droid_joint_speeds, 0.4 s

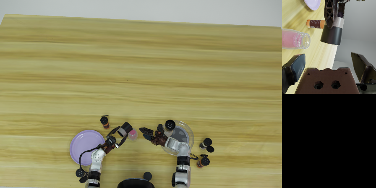R joints -29 -17 -3 34 92 69 1, 328 -17 159, 41 87 -26, 10 25 96, 79. L joints -7 16 -6 29 -11 -28 -40, 330 85 146, 76 -65 0, 65 76 10, 49. Camera 21 -2 1218, 44 0 -90, 5 -100 2

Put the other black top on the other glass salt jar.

[-0.04, 0.06, -0.03, 0.11, 0.08, 0.02, -0.04, 0.01, -0.07, -0.11, -0.01, 0.15, 0.01, -0.18, 0.03, 0.91]
